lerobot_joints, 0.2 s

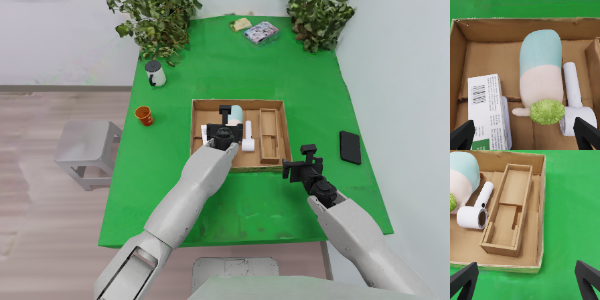R joints 14 -29 21 105 -33 -23 -21, 497 -203 197, 81 8 -58, 10 -99 0, 89. L joints 11 12 -33 -84 39 34 -35, 636 59 194, 72 -2 -69, -3 -100 -1, 89. Torso joints -65. Base. Head 0 63. Camera 161 60 946, 45 0 -89, 0 -100 0
{"right_j1.pos": 14.4, "right_j2.pos": -28.9, "right_j3.pos": 21.4, "right_j4.pos": 104.7, "right_j5.pos": -32.7, "right_j6.pos": -23.1, "right_j7.pos": -21.4, "right_grip.pos": 99, "left_j1.pos": 10.8, "left_j2.pos": 12.3, "left_j3.pos": -33.1, "left_j4.pos": -83.7, "left_j5.pos": 39.3, "left_j6.pos": 34.1, "left_j7.pos": -35.4, "left_grip.pos": 98, "t1.pos": -65.0, "forward.pos": 0.0, "left.pos": 0.0, "turn_left.pos": 0.0, "pan.pos": 0.0, "tilt.pos": 63.4}

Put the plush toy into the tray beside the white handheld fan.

{"right_j1.pos": 14.4, "right_j2.pos": -28.9, "right_j3.pos": 21.4, "right_j4.pos": 104.7, "right_j5.pos": -32.7, "right_j6.pos": -23.1, "right_j7.pos": -21.4, "right_grip.pos": 100, "left_j1.pos": 10.8, "left_j2.pos": 12.3, "left_j3.pos": -33.1, "left_j4.pos": -83.8, "left_j5.pos": 39.3, "left_j6.pos": 34.1, "left_j7.pos": -35.4, "left_grip.pos": 100, "t1.pos": -65.0, "forward.pos": -0.1, "left.pos": 0.0, "turn_left.pos": 0.0, "pan.pos": 0.0, "tilt.pos": 63.4}
